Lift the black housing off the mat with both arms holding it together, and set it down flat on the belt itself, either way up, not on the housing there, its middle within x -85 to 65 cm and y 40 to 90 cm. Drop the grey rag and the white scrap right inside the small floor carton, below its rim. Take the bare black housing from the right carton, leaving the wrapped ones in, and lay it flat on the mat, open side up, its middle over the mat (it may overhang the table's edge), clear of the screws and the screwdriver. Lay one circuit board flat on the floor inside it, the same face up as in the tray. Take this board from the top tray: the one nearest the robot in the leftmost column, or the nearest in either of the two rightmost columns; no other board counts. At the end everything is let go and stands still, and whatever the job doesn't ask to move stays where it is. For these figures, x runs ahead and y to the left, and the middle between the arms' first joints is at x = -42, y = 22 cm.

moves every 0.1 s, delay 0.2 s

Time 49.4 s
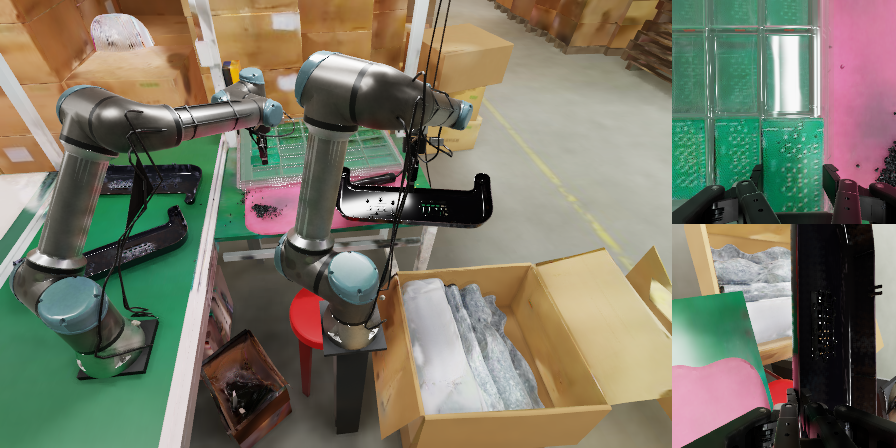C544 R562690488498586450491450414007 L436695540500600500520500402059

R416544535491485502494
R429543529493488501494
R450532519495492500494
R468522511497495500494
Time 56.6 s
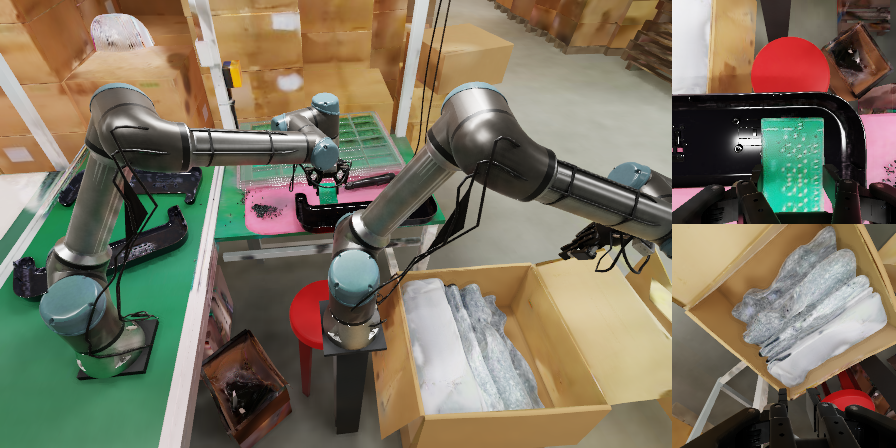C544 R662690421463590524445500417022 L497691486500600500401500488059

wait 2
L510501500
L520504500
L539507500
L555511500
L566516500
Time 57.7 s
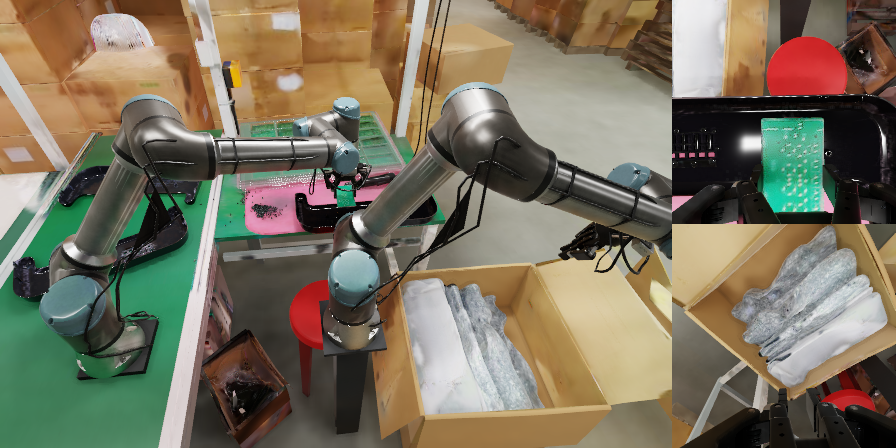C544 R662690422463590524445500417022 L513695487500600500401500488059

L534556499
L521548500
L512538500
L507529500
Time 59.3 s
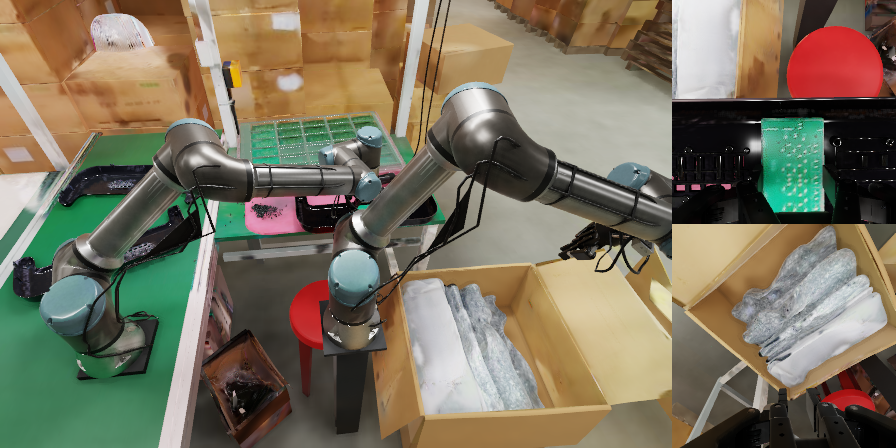C544 R662690422463590524445500417022 L528717487500600500401500487059

L497467500500500500509
L494449500
L481434499
L469425498
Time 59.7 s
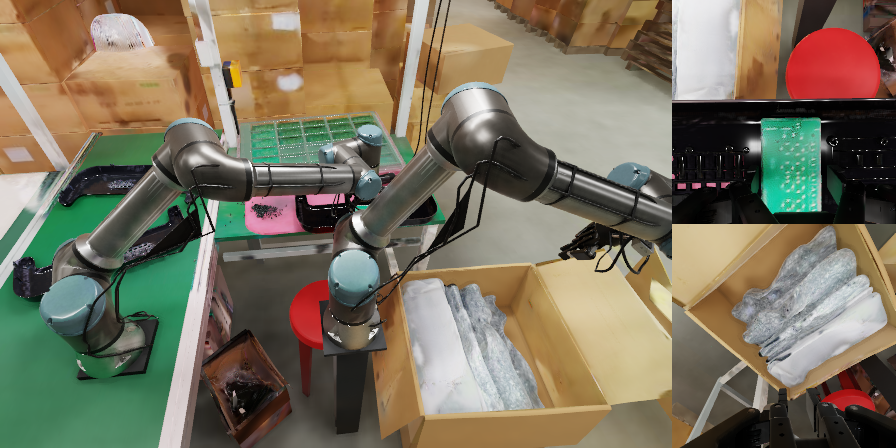C544 R662690422463590524445500417022 L527714487499600500401499487068

L453426496
L441431494
L441442494
L444452494
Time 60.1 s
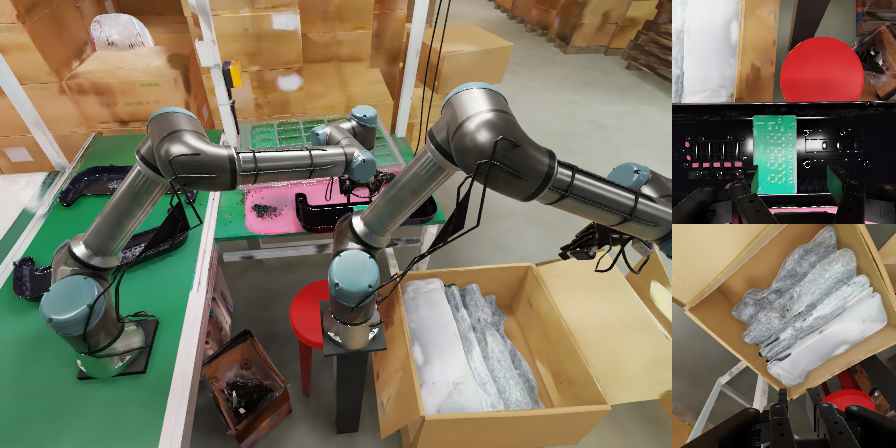C544 R662690422463590524445500417022 L523700486499600500401499487068

L459467496
L473479497
L485488499
L492493500
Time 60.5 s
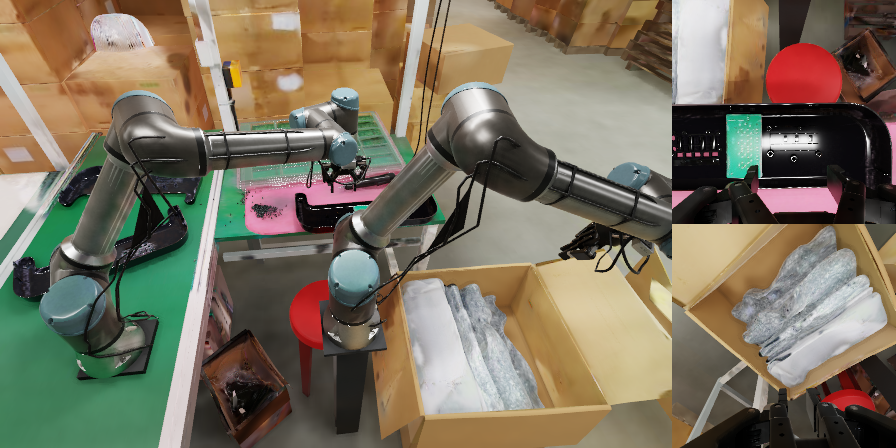C544 R662690422463590524445500417022 L509686484500600500401500487068

L496496500
L498497501
L499498500
hold
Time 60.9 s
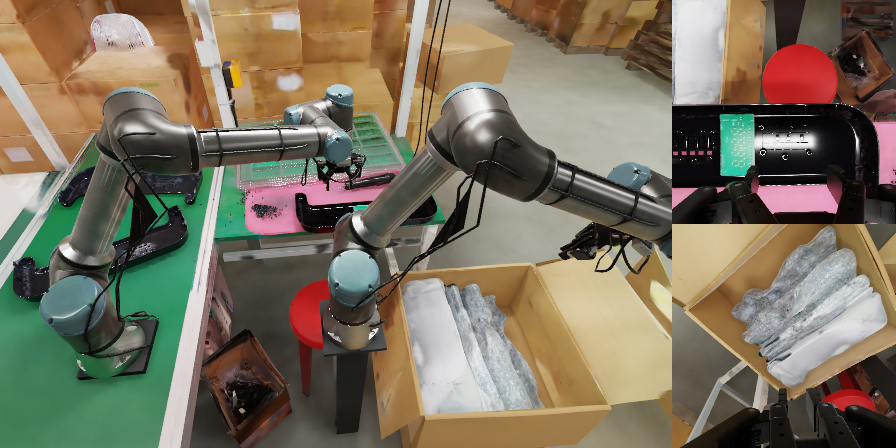C544 R662690422463590524445500417022 L506684484500600500401500487068

hold
hold
hold
hold
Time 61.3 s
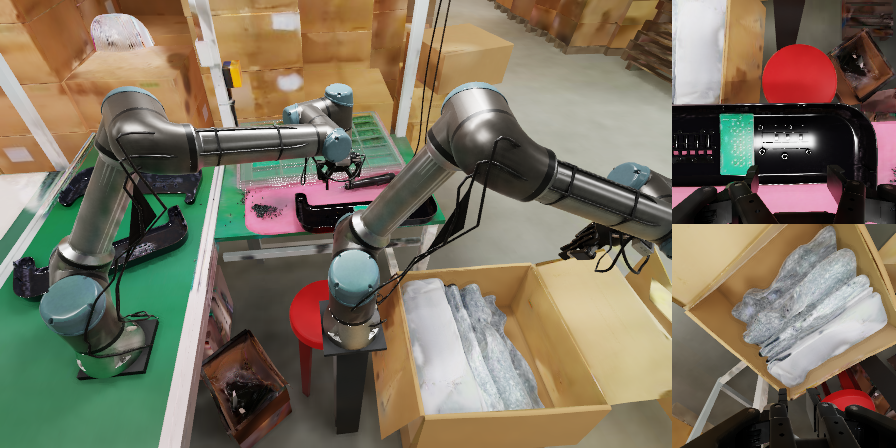C544 R662690422463590524445500417022 L506684484500600500401500487068

hold
hold
hold
hold
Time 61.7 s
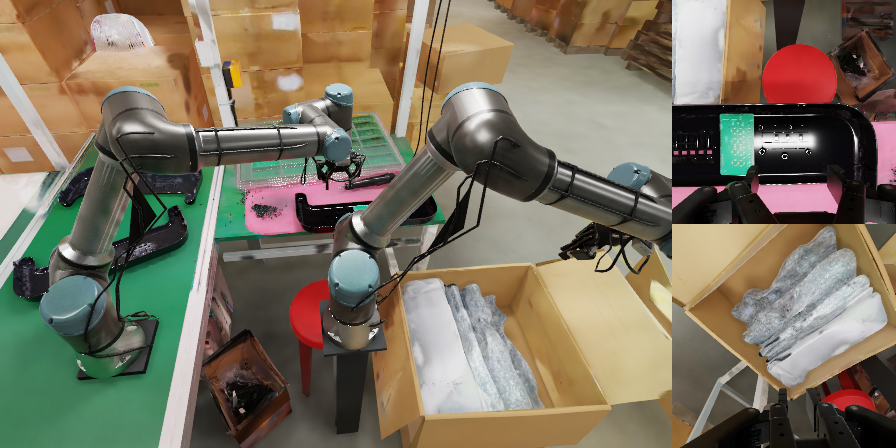C544 R662690422463590524445500417022 L506684484500600500401500487068

hold
hold
hold
hold
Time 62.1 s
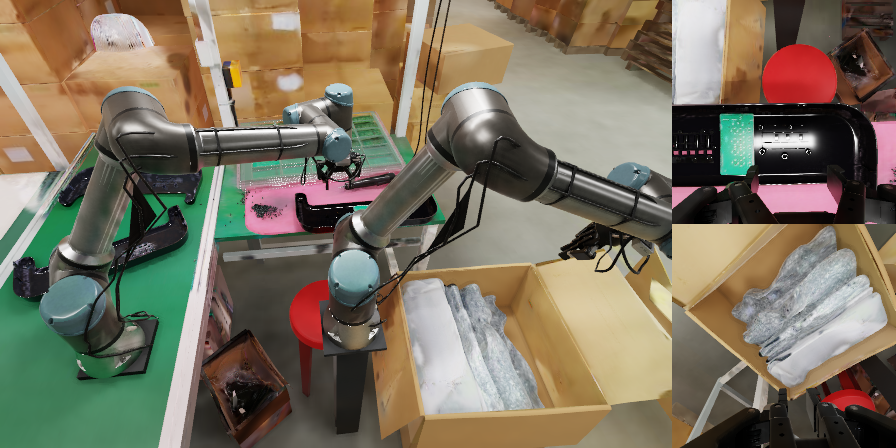C544 R662690422463590524445500417022 L506684484500600500401500487068

hold
hold
hold
hold
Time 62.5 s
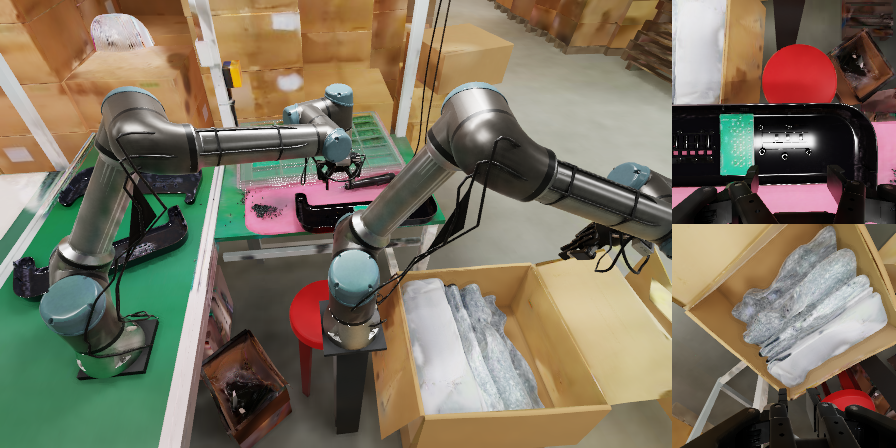C544 R662690422463590524445500417022 L506684484500600500401500487068

done
